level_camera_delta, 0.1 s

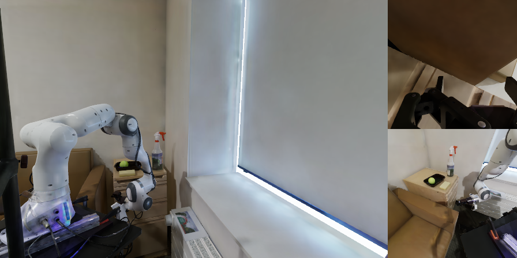R -511 652 1219, -77 28 57, -41 -90 -12, 89. Camera 531, 0 12 99, 100 -2 0

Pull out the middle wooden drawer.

R491539515512506511500
